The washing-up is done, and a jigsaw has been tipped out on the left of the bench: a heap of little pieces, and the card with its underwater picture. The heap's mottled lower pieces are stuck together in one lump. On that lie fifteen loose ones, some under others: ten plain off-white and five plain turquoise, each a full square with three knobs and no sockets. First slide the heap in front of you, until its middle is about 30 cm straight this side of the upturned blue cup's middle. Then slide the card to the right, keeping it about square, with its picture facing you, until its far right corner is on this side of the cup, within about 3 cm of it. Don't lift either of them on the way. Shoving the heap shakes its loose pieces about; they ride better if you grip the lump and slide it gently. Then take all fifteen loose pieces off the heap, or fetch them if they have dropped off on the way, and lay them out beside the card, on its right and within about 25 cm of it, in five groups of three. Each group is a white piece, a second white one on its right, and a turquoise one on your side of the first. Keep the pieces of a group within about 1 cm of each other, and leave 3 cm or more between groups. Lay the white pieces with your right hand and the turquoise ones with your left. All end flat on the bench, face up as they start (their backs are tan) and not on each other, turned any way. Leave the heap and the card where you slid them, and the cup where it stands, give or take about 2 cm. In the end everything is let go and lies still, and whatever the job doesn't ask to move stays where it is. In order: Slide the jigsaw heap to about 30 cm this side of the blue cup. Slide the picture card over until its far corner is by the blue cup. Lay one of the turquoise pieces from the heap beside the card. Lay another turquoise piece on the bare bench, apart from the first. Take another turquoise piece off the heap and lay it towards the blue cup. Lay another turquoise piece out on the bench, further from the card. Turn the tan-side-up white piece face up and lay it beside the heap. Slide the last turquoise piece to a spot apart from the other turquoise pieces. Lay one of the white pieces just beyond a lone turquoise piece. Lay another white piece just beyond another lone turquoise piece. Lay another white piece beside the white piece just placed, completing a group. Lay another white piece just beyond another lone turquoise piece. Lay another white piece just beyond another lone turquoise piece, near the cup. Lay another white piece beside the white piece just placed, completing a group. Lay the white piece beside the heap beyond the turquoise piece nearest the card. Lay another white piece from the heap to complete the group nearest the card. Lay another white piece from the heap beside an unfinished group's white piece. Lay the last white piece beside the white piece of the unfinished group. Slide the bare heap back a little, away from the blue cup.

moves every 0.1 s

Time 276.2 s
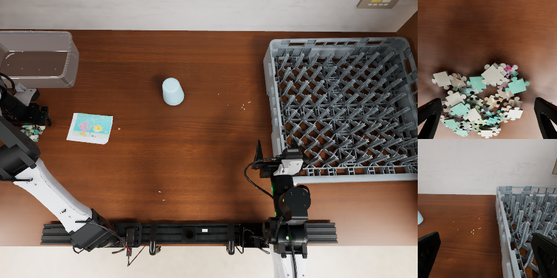C572 R548678306493509599600502506094 L352722330495600494600505505094

L496501501
L496499502
L496499502
L496499502
L496499502
L496499502
L496499502
L496499502
L497499501
